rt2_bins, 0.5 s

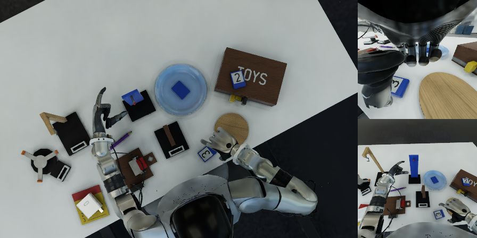R 128 -128 46, -10 24 -97, -91 -41 -1, 71, tips -13 -49 139, -15 -136 134, 5 -76 88, 19 -80 86, 30 -85 75. L 385 106 96, 26 -95 -19, 96 27 -3, 85, tips -13 48 137, -14 151 127, 7 79 84, 22 81 85, 36 82 77. Camera 183 -22 1339, 6 -3 -100, -40 -92 0

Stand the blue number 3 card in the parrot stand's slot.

0 126 133 101 127 128 129 75 129 125 128 129 131 129 128 128 128 128 128 128 128 128 128 128 128 128 128 128 128 0 128 128 128 128 128 128 128 128 128 128 128 128 128 128 128
